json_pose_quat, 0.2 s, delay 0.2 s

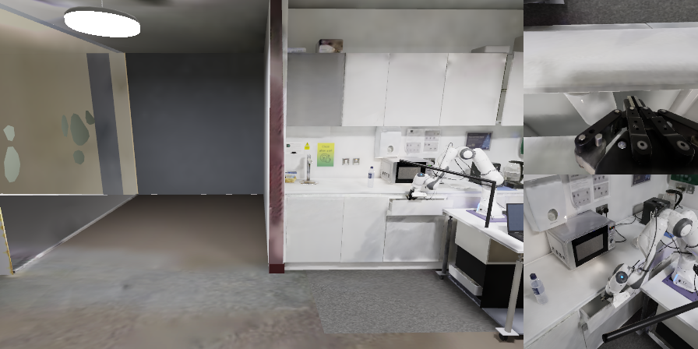R 597 -228 -108, 3 -40 -92, 100 3 1, 3. Camera 2028 2629 789, 2 -98 -21, -100 -2 0
{"arm": {"position": [0.597, -0.228, -0.108], "rotation": [0.150, 0.681, 0.703, -0.135], "gripper": 0.003}}

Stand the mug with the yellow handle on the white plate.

{"arm": {"position": [0.528, -0.212, -0.078], "rotation": [0.099, 0.659, 0.741, -0.085], "gripper": 0.063}}
